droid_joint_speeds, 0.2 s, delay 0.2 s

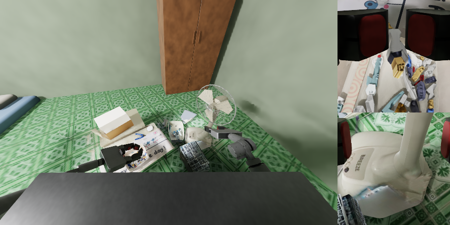R joints 103 -89 72 90 -12 -58 -158, 692 -423 151, 73 -3 -68, -2 -100 2, 106. L joints -61 -40 126 -106 13 -2 -34, 507 259 107, 55 -61 -57, -74 -67 0, 3. Torso joints 237. Base. Camera 134 -1 923, 71 1 -70, 0 -100 -1

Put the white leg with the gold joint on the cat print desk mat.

[0.00, 0.00, 0.00, 0.00, 0.00, 0.00, 0.00, 0.00, 0.18, 0.05, -0.20, 0.01, -0.03, -0.12, 0.00, 1.00, 0.000, 0.000, 0.000, 0.00]
